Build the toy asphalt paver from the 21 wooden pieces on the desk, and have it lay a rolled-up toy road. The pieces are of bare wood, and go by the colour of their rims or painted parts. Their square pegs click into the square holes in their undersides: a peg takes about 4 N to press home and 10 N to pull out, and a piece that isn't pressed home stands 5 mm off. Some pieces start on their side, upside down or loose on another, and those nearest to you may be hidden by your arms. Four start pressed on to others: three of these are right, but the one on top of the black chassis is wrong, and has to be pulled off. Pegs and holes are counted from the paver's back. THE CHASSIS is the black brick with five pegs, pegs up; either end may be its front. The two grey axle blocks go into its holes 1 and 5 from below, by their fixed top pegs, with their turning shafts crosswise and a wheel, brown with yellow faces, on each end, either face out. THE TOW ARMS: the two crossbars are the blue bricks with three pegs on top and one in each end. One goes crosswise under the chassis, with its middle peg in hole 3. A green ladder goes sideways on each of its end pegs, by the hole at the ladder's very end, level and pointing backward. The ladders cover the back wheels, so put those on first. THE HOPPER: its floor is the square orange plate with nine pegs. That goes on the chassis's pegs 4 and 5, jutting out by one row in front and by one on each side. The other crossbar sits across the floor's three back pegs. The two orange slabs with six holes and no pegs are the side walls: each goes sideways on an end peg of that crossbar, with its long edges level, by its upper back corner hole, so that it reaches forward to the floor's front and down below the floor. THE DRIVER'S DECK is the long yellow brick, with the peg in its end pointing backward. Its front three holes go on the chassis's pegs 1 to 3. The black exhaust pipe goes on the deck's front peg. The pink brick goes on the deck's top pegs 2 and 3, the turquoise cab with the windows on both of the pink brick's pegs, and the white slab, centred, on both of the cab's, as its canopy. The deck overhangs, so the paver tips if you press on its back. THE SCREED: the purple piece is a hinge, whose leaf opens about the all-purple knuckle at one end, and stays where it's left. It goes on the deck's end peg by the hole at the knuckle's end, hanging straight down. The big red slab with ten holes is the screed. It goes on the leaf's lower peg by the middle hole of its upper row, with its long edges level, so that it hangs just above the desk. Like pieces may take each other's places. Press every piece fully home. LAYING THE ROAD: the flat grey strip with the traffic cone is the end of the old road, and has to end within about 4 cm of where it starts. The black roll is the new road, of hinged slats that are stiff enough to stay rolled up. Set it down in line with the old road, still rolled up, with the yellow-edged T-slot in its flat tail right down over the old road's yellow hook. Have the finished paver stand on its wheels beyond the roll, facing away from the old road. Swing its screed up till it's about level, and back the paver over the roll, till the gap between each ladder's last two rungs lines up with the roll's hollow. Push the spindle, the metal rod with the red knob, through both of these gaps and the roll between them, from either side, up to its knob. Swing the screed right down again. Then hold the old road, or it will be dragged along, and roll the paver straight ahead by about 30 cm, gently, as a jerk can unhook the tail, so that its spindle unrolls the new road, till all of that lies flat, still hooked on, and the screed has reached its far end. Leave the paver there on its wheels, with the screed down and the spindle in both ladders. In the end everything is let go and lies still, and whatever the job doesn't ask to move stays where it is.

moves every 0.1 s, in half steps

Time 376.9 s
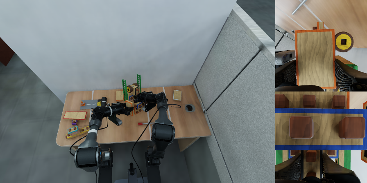C556 R497716388435561545428469438031 L487712364571553546431540560063

L510528497
L509524500504500500490
L509522500
L507520501
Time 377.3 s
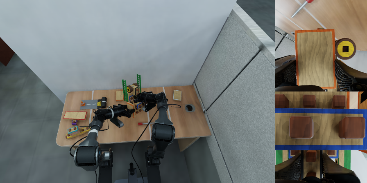C556 R497716388435561545428469438031 L488716363571552546431540560063

L506518499
L503512501
L505510504
L509510509
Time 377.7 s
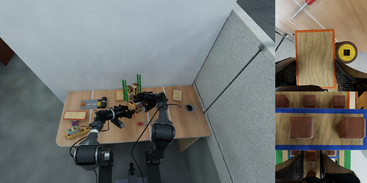C556 R497716388435561545428469438031 L489718362572552547431540561063

L510512510
L507508508
L503504505
L499502503
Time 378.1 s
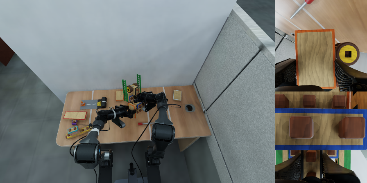C556 R497716388435561545428469438031 L491719363572552547431540561063

hold
hold
hold
hold
hold
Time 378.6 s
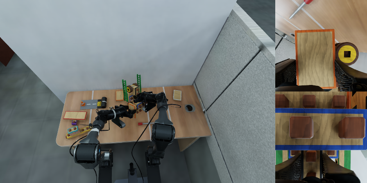C556 R497716387435561545428469438031 L491719363571552547431539560063

hold
hold
L499500498
L498500496
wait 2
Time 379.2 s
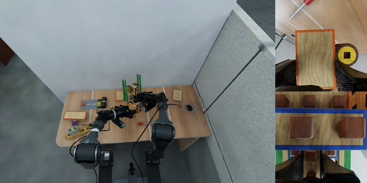C556 R497716387435561545428469438031 L491720363571553547431539560063

L501498502501500497490
L505498504
L506500506
L508502507
L506502506
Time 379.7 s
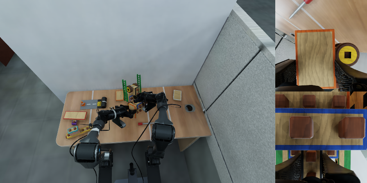C556 R497716387435561545428469438031 L491720364571552547431540561063

L505500504
hold
hold
R488496491498496505490 L507502510
R477492483496492509490 L515504515498500501490
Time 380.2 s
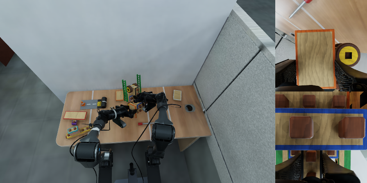C556 R497716387434561545428469438031 L492720364571552547431540560063

R468490474493488513490 L513502516
R457486467491486516490 L509500513496500502490
R460488467490488515490 L506500511
R460488467490488515490 L505500509
